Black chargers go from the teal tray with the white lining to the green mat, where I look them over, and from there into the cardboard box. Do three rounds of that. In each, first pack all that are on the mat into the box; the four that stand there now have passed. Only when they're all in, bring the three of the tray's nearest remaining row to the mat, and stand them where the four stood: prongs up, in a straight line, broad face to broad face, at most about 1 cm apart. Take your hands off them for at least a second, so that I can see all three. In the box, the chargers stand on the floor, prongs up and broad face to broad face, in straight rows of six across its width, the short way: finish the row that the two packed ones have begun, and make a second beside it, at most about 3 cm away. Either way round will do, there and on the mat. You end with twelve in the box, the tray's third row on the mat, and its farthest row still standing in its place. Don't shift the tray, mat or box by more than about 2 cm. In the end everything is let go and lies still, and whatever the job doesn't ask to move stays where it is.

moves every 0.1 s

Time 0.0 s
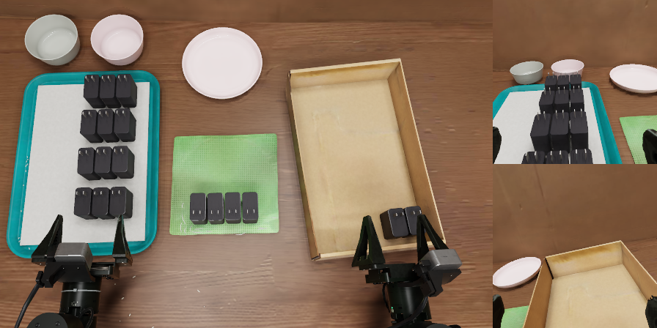C573 R564664279494502600597522506093 L438671278497510600600508502093

R492501502498497497490 L498501502497503502490
R485502503496494494490 L495501504494505505490
R471503507491487486495 L489494508488512512495
R462498508488482479500 L488478511486520518500
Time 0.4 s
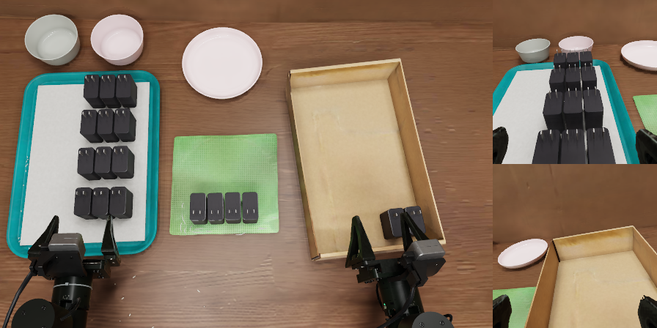C573 R558669281485514598598517512083 L431677279495526597599511503084

R453485509488475473500 L494470514484530523500
R448477508490470470500 L503475516482539526500
R449480508489467469500 L505481516482542528500
R451486507489465469500 L500480516484543530500
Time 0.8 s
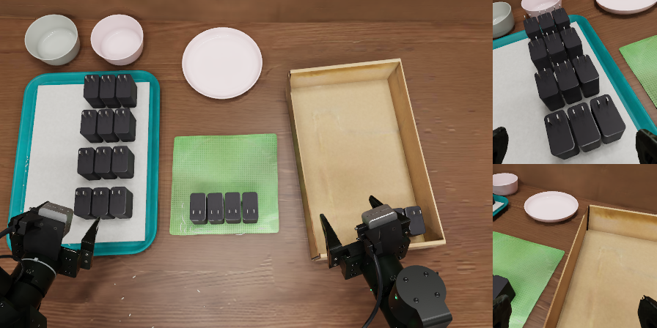C573 R545667283469538587594497534083 L428677281514554583595517473084

R454490507488464469500 L498479518486543532500
R454491506488464470500 L496482520487543533500
R455490507489463471500 L491487519486541533500
R456491508489464472500 L485493518484538533500
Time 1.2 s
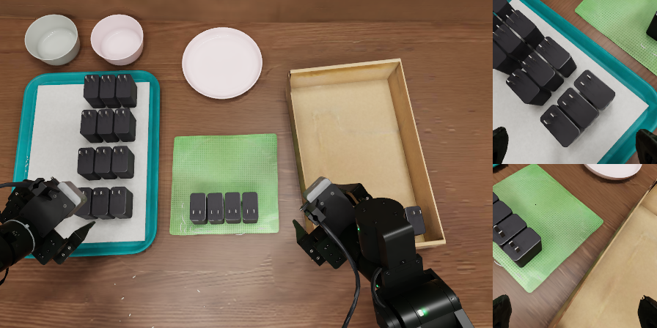C573 R531671285463574556569482570083 L429675285530581550565521427084

R457493509489464473500 L480498517482536533500
R457495511489465474500 L478501517480535533500
R458503512489465473500 L476504516480533531500
R460509513489466473500 L475507516480531530500
